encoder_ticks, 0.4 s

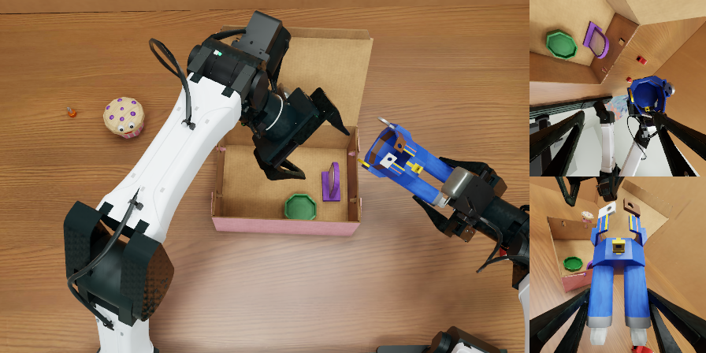R joints -28 62 33 -23 -61 -73, 275 -232 187, 69 62 -38, 73 -56 40, 65. L joints -28 114 109 -73 45 -60, 311 -53 233, -20 -69 -69, 51 -68 53, 87. Camera 23 42 902, 35 -1 -94, -3 -100 0
1732,2748,2420,1782,1352,1214,65,1731,3349,3289,1217,2559,1364,87

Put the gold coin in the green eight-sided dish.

1732,2751,2421,1781,1335,1212,24,1729,3401,3333,1214,2632,1253,88
